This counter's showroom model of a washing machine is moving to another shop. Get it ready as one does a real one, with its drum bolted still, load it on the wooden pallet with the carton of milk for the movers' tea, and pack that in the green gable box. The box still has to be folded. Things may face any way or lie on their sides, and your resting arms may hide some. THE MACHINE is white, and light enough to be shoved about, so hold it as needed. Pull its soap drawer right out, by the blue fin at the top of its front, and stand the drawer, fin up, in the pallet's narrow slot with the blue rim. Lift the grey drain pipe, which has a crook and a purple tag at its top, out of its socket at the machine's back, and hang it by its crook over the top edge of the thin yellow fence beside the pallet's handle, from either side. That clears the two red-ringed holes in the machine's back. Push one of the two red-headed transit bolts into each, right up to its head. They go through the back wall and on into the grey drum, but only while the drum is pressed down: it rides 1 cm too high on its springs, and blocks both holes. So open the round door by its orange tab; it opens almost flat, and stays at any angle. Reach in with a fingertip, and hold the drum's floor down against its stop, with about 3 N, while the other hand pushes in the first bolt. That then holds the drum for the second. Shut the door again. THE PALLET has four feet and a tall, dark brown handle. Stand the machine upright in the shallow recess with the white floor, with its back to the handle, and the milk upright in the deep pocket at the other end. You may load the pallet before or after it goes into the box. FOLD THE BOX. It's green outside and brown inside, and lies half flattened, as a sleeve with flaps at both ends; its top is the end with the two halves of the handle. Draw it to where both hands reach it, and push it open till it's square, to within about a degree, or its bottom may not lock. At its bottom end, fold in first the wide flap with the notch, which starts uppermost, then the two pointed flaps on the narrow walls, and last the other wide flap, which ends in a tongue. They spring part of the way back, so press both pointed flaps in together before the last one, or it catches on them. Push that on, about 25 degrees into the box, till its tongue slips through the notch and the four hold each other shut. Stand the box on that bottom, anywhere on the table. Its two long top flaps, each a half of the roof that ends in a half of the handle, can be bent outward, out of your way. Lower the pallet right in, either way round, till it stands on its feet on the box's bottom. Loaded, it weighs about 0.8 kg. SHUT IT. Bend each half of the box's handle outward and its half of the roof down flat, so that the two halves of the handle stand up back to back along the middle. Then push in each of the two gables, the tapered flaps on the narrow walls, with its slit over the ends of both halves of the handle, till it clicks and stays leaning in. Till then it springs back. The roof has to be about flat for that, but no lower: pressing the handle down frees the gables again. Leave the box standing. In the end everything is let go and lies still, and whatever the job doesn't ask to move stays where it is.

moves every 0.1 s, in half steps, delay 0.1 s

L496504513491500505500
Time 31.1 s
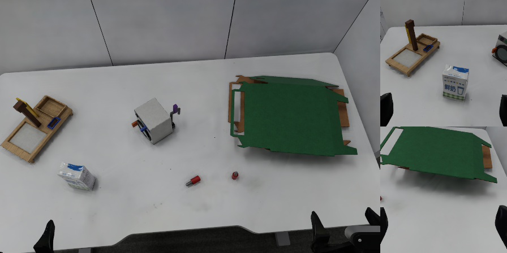C563 R574651281499549587600492505100 L418650275494548587600503506100

L490506525479498508500
L482510545468500512500
L479506556462502510500
L477504565462508508489
L475502571465512506489
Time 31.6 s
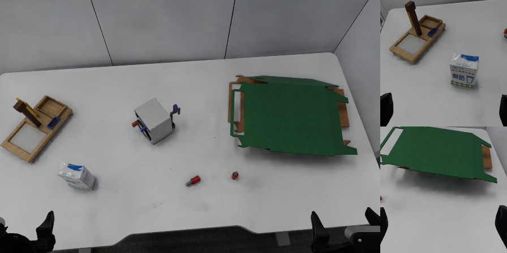C563 R574651281499549587600492505100 L415653281490565575599510505098

L473504574468516503485
L470504578470518502490
L469504585474522497486
L467506589477522494490
L460508594481524494486
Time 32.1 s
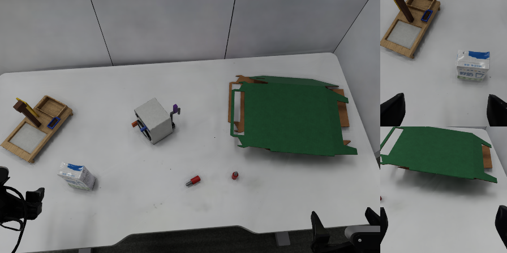C563 R574651281499549587600492505100 L409656295496583556599511491074

L459510600485526492490
L453512607488526490486
L449512611493528490490
L444514616497528490485
L441516618501528488489
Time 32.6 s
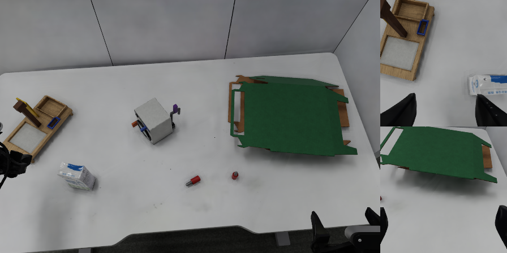C563 R574651281499549587600492505100 L399660316510589545596503472052

L436516618508526489489
L435518618512524489493
L436516609515520490500
L439514601518518491500
L454510577514514493500
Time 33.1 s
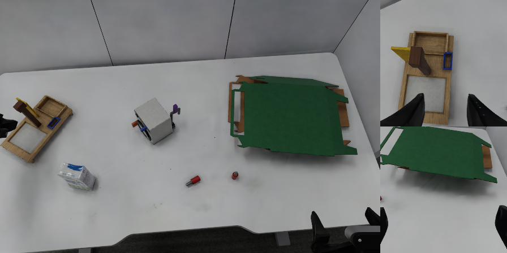C563 R574651281499549587600492505100 L383664343523584548590501456038

L466506557512510494500
L485502532507506496500
L497498515504504495500
L502498508
L503498505
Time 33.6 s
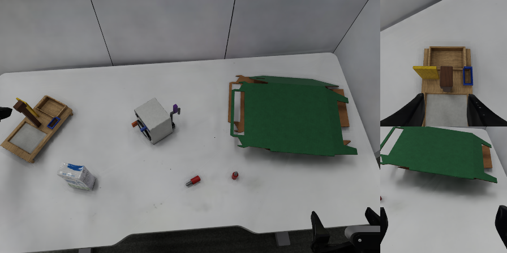C563 R574651281499549587600492505100 L379666349526582551588502452038

L502498504
L502498504
L502498504
L502498504
L502498504
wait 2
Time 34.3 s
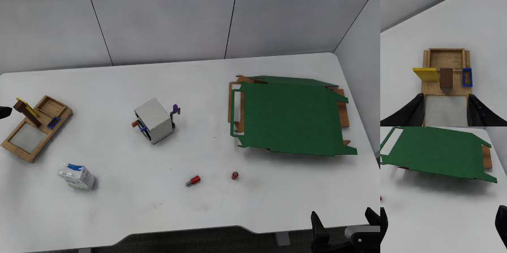C563 R574651281499549587600492505100 L379666350527581552588501452038

hold
hold
hold
L506520512
L512534523
L510536524
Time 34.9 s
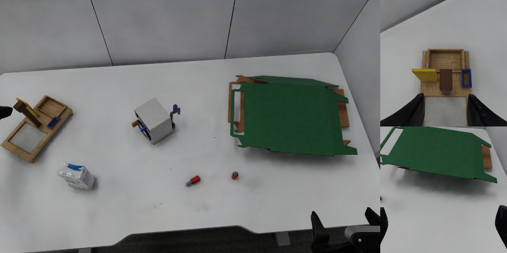C563 R574651281499549587600492505100 L379666350528581551588500452038

L514538524
L513536520
L514534518
L512526514
L510522511
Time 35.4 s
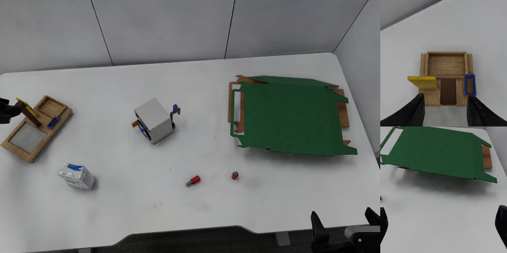C563 R574651281499549587600492505100 L381673355528581551588500452038

L510520511
L510522511
L510524511
L510524511
L511520508
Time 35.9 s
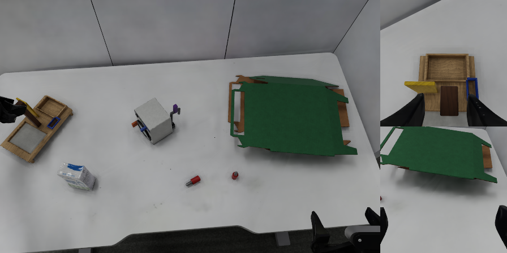C563 R574651281499549587600492505100 L382676357528581552588500452038

L509514504
L507510501
L504508500
L504508500
L504506500
L504508500
L504508500
L504506500
L504508500
L504508500
L504508500
L504508500
L504506500
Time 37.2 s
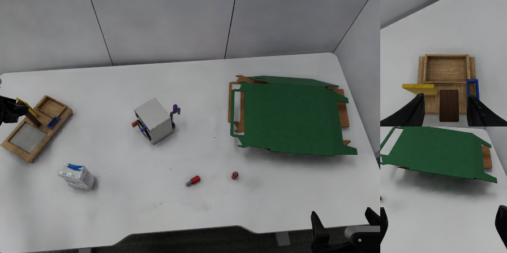C563 R574651281499549587600492505100 L382677357528581552588500452038

L504506500
L504504500
L503502501
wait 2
L503502501500500500462
L503502501500500500462
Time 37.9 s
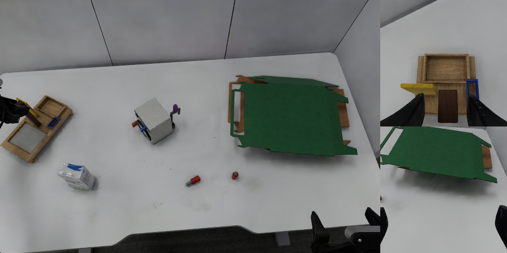C563 R574651281499549587600492505100 L383677357528581551588500452030

L503502501500500500478
L502502499500500500485
L502502499500500500485
L502502499500500500485
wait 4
L503478501
L503454501
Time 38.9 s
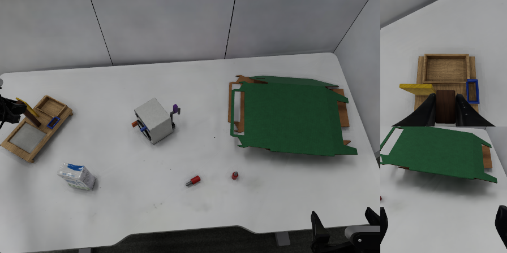C563 R574651281499549587600492505100 L383677357528581552588500452016

L503458501
L498462501
L496468502
L497470504505500504490
L496470505505500504490
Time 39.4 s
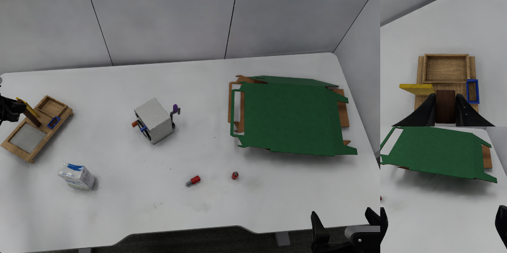C563 R574651281499549587600492505100 L383676357529582550588498452016

L496470505505500504490
L496468505505500504490
L496468505506500504490
L496468505506500504490
L496468505506500504490
L496468505506500504490
L496468505506500504490
L496468505506500504490
L496468505
L497468504
L496472505
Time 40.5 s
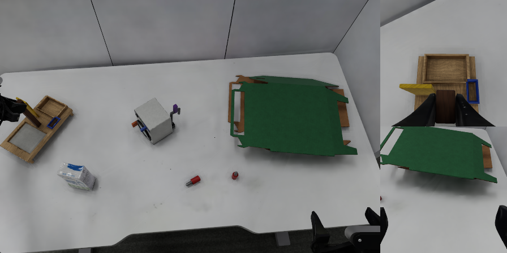C563 R574651281499549587600492505100 L383675357528582551588499452016

L496480502
L496486502
L496488502
L496488502
L496488502
L500490491501488502490
L501492479500476500490
L505500470499466498490
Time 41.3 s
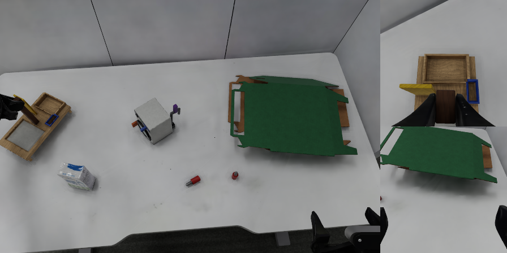C563 R574651281499549587600492505100 L383673357527581552589500454016

L502508470500462500490
L502510470500462500490
L502510470500464500490
L500512478500472500490
L499516485501478502490
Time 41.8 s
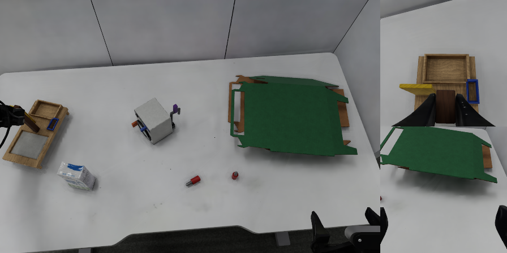C563 R574651281499549587600492505100 L385673350514581557597499477016

L498520492499486503490
L497522495499492503490
L496518497
L496520500
L496520502
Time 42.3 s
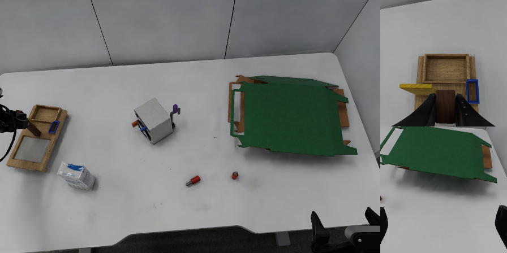C563 R574651281499549587600492505100 L385676348510581557599500484016

L498522501
L498520501
L499518498
L500518500
L500518500
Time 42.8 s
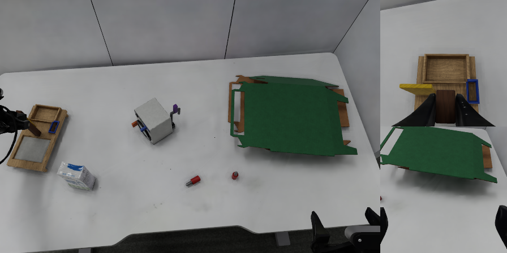C563 R574651281499549587600492505100 L385676349509581558599500484016

L497516499
L497516499
L500516500
L499516498
L497516499
L497516499
L498516501
L500516500
L499516498
L497516499
L497516499
L498516501
L498516501
L497516499
L497516499
L498516501
L497516499
L497516499
L498516501
L498516501
L497516499
L497516499
L498516501
L497516499
L497516499
L497516499
L497516499
L497516499
L500514500
L500508500
L500506500
L500506500
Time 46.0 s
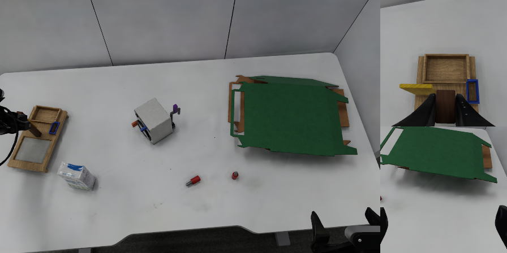C563 R574651281499549587600492505100 L385677349509581558599501484016

L500506500500500500516
L500506500500500500516
L500506500500500500512
L501508497
L503508496
L503508496
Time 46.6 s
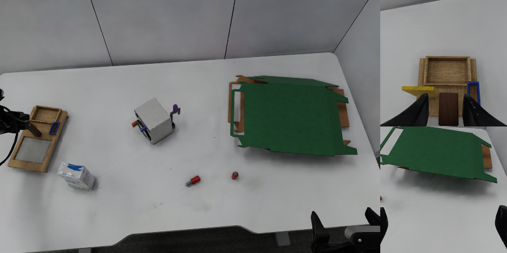C563 R574651281499549587600492505100 L384677349508580559599501485030

L500492482
L500476469
L506460450495500498500
L514452435490502498500
L549480419483502497510
L578506411479502497510
L598528405474502497522
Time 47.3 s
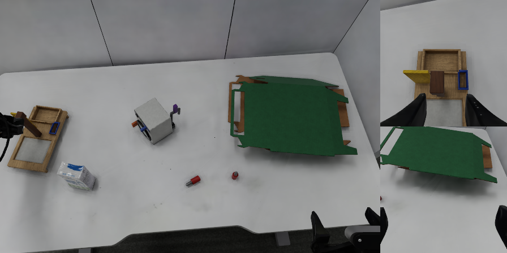C563 R574651281499549587600492505100 L388669340508582557599501484037

L606534404475502499518
L604534400477502503525
L599534398479504504517
L587532406485504505517
L576528412489504505510
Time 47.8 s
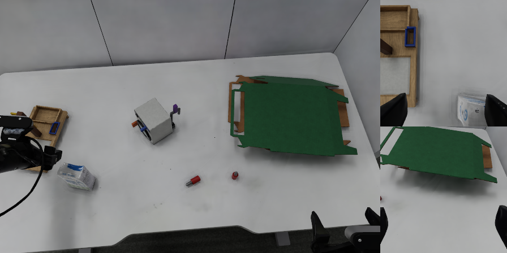C563 R574651281499549587600492505100 L412675318510590543598499481077

L555522432493502504505
L539518449496502505500
L519512470
L506508486
L499504494
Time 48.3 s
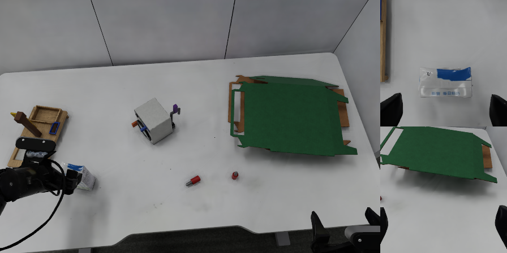C563 R574651281499549587600492505100 L421677309509591541598500479081

L497504495
L495504496
L495504496
L495504496
L495504496
L495504496
L497504495
L498504496
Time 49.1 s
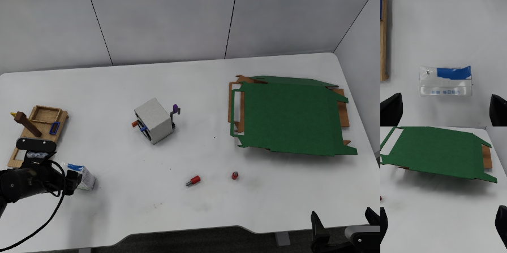C563 R574651281499549587600492505100 L421677308508591540598501479081

hold
hold
hold
L501522511
L503538519500498500500
L503540519
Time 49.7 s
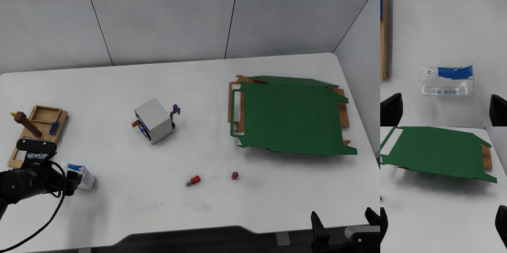C563 R574651281499549587600492505100 L421679309507591541598501479081

L505542518
L505538515
L505536515
L505528511
L505524509
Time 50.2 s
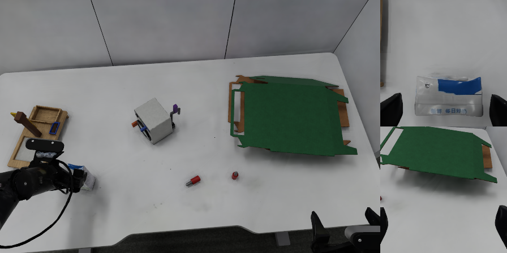C563 R574651281499549587600492505100 L421686313507591542598502480081

L505524506
L505524506
L505524506
L505524506
L505520504
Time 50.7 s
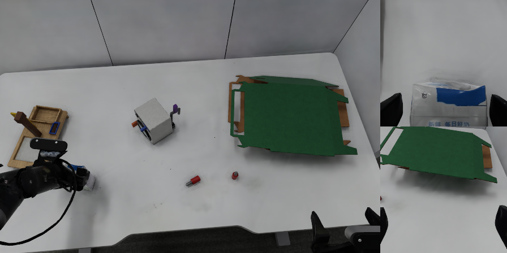C563 R574651281499549587600492505100 L421689314507591542598502480081

L504516503
L504512500
L504510498
L503510496
L503510496
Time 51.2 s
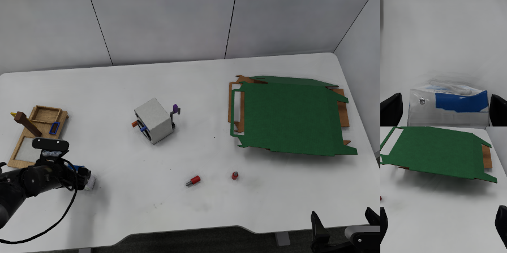C563 R574651281499549587600492505100 L421690315507591542598502480081

L504508498
L502508499
L502508499
L502508499
L502508499
L502508499
L502506499
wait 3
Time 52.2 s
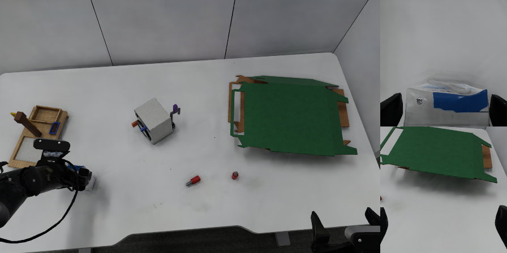C563 R574651281499549587600492505100 L422691315507591541598501480081

L500500500500498500460
L500500500500498500460
L500500500500500500460
L500500500500500500460
L500500500500500500460
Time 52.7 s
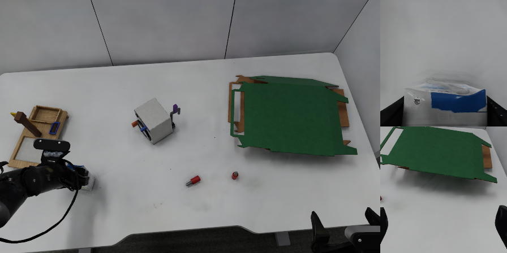C563 R574651281499549587600492505100 L422691315507591541598501480060

L500500500500500500460
L500500500500500500460
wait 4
L500480500
L500460500
L500444500
L498430505
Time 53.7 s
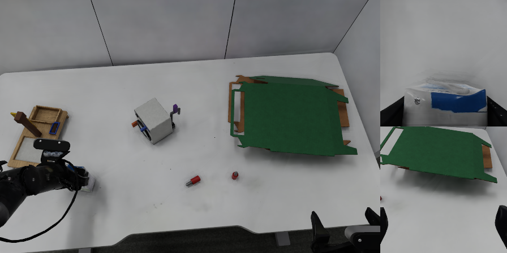C563 R574651281499549587600492505100 L422690313508592538598500480060

L497442513507498501490
L497458513509498500490
L496472511509498500490
L496476511508500503490
L496476511508500503490
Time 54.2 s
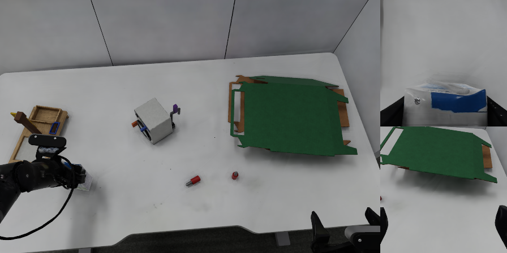C563 R574651281499549587600492505100 L422685313508593537598499480060

L496476511507500501490
L499476512509500500490
L499476512509500500490
L498476514509500500490
L498476514509498500490
L497476513509498500490
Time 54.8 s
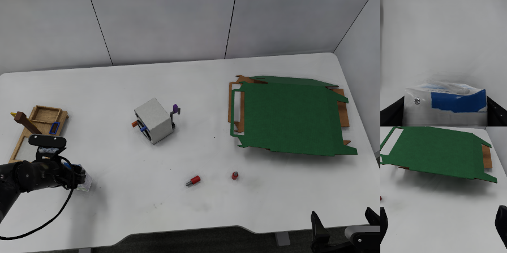C563 R574651281499549587600492505100 L422685313508593537598500480060

L497476513509498500490
L497476513510500502490
L497476513510500502490
L498476514509498500490
L497476513509498500490
L497476513509500500490
L497476513509500500490
L497476513510498502490
L497476513509498500490
L497476513509498500490
L497478513510500502490
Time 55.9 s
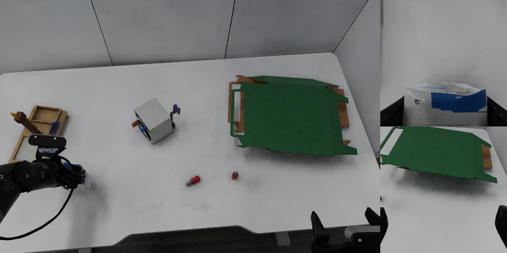C563 R574651281499549587600492505100 L422685313508593537598500480060

L497478513509498500490
L497478513509500500490
L497476513510500502490
L497478513510500502490
L497478513509498500490
L497478513509498500490
L497478513510500502490
L493448526516498501490
L489418539525498501490
L483378556534496501490
L478354563541496502490
L475342566541494502490
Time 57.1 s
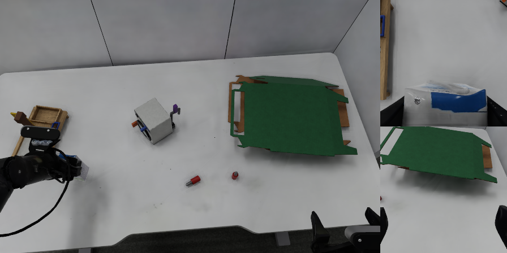C563 R574651281499549587600492505100 L421675318508589545598501481060

L474338565539494502490
L468344570536494504490
L461348574534494505490
L445386591522494504490
L433424606509496504490
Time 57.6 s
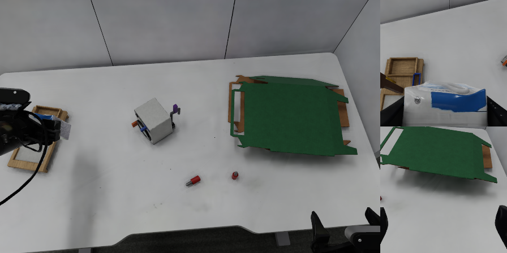C563 R574651281499549587600492505100 L415648333504577563599507485060

L422456611502496504490
L417472610498496505490
L423512591493498504490
L430548574487500500490
L440580555481502498490
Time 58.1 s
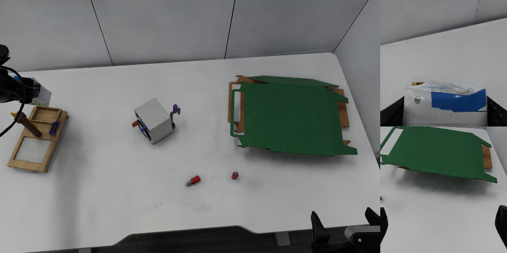C563 R574651281499549587600492505100 L400648354502581558599508487060

L448594547479502497490
L455588539482502496490
L458576537485502497490
L465550529492502497490
L473528523497500499490
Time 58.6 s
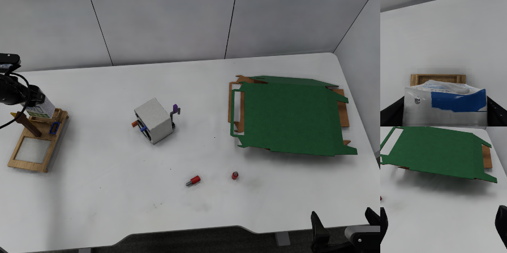C563 R574651281499549587600492505100 L390675362506592540599500484060

L483498515
L488478513507500501490
L492466511508500503490
L494464510508500503490
L493466508508498503490
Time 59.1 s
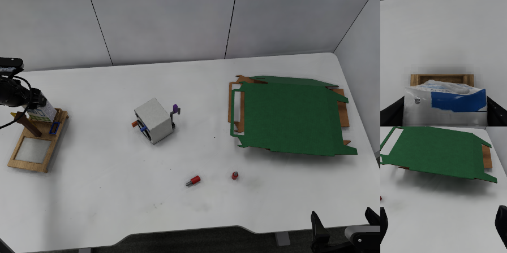C563 R574651281499549587600492505100 L388679363507592538599499483060

L495470507507498501490
L495470507507498501490
L495470507508500503490
L494470505508498503490
L494470505507498501490
L495470507507498501490
L494470505508498503490
L494470505507498501490
L495470507507498501490
L494470505508498503490
L494470505508498503490
L495470507507498501490
L495470507507498501490
L495470507508500503490
L494470505508500503490
L494470505507498501490
L495470507507498501490
L495470507507498501490
L494470505507498501490
L494470505507498501490
L495470507508498503490
L495470507508498503490
L494470505507498501490
L494470505507498501490
L495470507508498503490
L495470507508498503490
L494470505507498501490
L494470505507498501490
L494470505508498503490
L495470507508498503490
L495470507507498501490
L494470505507498501490
L494470505508498503490
L495470507508498503490
L495470507507498501490
L494470505507498501490
L494470505508498503490
L494470505508498503490
L495470507507498501490
L495470507507498501490
L494470505508498503490
L494470505508498503490
L495470507507498501490
L495470507508498503490
L495470507508498503490
L495470507508498503490
L492470506508498503490
L492470506507498501490
L494470505507498501490
L495470507508498503490
L495470507508498503490
L495470507508498503490
L494470505507498501490
L492470506507498501490
L492470506508498503490
L495470507508498503490
L495470507507498501490
L495470507507498501490
L495470507508498503490
L493488508508498503490
L491502509508498503490
L491502509508498503490
L493502508505498502490
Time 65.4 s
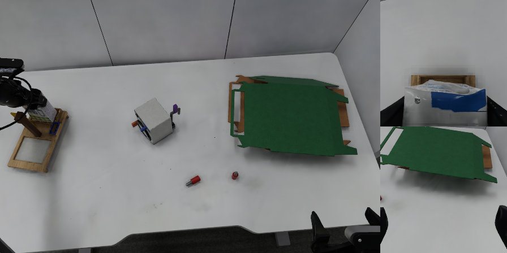C563 R574651281499549587600492505100 L388681364507592538599500483060

L493502508505498502490
L494498505
L495500503
L495498503
L495496503505498502490
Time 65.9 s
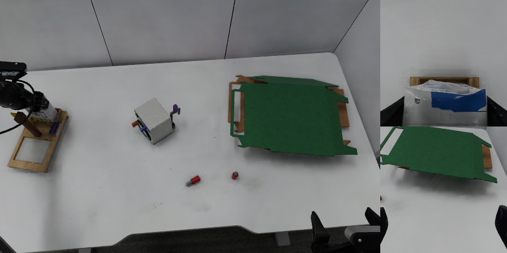C563 R574651281499549587600492505100 L388684364506592539599500483060

L496498505
L496498505
L495502503
L495500503
L495500503
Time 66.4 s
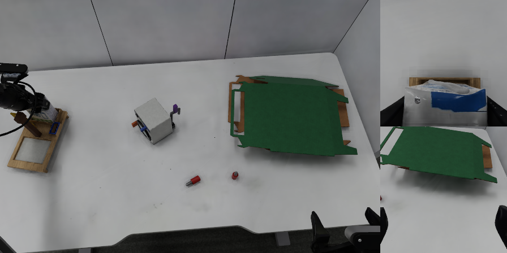C563 R574651281499549587600492505100 L388686364506592540599501484060

L495498503
L495498503
L495498503
L494498501
L494500501
L495498503
L496498502
L496498502
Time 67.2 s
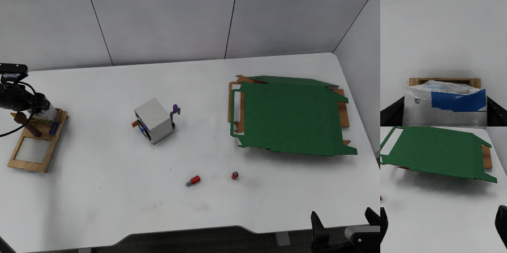C563 R574651281499549587600492505100 L388686364506591540599501484060

L496498502
L496498502
L496498502
L496498502503500501516
L496500502502500499516
L496500502502500499513
hold
L500498496
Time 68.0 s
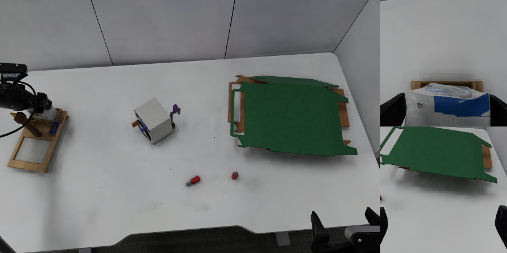C563 R574651281499549587600492505100 L387686365506591542599501484074

L500500496
L499480485
L498462474
L508438467497502499500
L521418462497506499500
L563424475497516499500
L599436488498524501500
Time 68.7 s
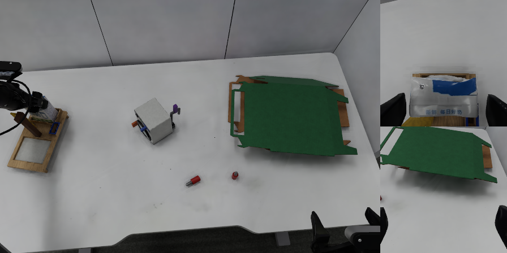C563 R574651281499549587600492505100 L389677361507591541598501482074

L632448500500532500493
L643452504500534500493
L644460501500534500488
L643466499500534500491
L641472495500534500487
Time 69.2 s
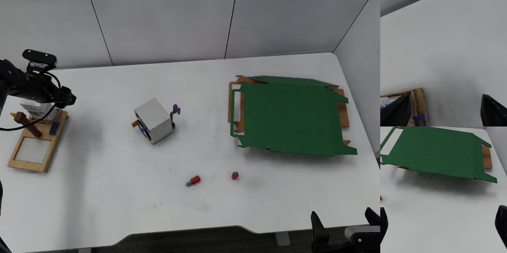C563 R574651281499549587600492505100 L418671363517591539591500459061

L640476494498534501491
L641478491498534501488
L640484489498534501491
L641494487498534501487
L640500485496532502491
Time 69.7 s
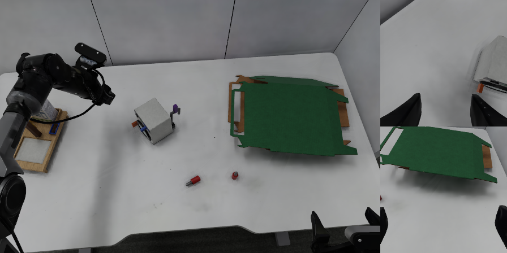C563 R574651281499549587600492505100 L445668362526590535580501440043

L638508484496532502488
L636514480496532502492
L624518480497530504500
L615518480497528504500
L589512482497522504500
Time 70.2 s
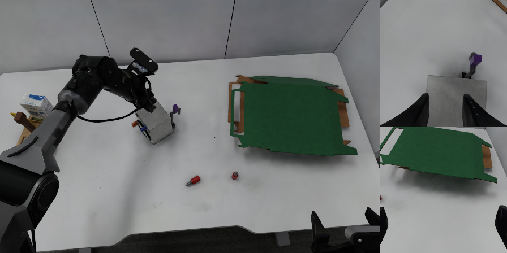C563 R574651281499549587600492505100 L474672360533590528564500423030

L564508485497516504500
L532500488497508504500
L512496492
L501494493
L499492494
